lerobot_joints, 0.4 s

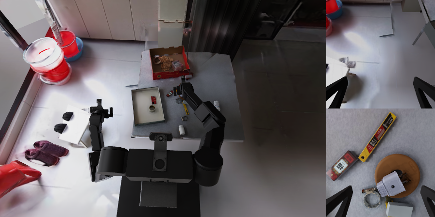R joints -57 17 63 -60 -56 -29 68, 611 -138 59, 32 4 -95, 12 -99 0, 99. L joints 2 -23 20 102 26 -13 -59, 432 408 100, 78 3 -62, 2 -100 -3, 99. Camera -160 -11 1255, 47 1 -88, 4 -100 1
{"right_j1.pos": -56.6, "right_j2.pos": 16.8, "right_j3.pos": 62.5, "right_j4.pos": -59.8, "right_j5.pos": -56.4, "right_j6.pos": -29.3, "right_j7.pos": 67.6, "right_grip.pos": 99, "left_j1.pos": 1.6, "left_j2.pos": -23.0, "left_j3.pos": 20.1, "left_j4.pos": 101.6, "left_j5.pos": 25.6, "left_j6.pos": -13.0, "left_j7.pos": -58.7, "left_grip.pos": 99}

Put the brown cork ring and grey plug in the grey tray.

{"right_j1.pos": -57.4, "right_j2.pos": 17.9, "right_j3.pos": 61.9, "right_j4.pos": -59.6, "right_j5.pos": -56.5, "right_j6.pos": -29.3, "right_j7.pos": 67.4, "right_grip.pos": 100, "left_j1.pos": 1.6, "left_j2.pos": -23.0, "left_j3.pos": 20.1, "left_j4.pos": 101.6, "left_j5.pos": 25.6, "left_j6.pos": -13.0, "left_j7.pos": -58.7, "left_grip.pos": 99}
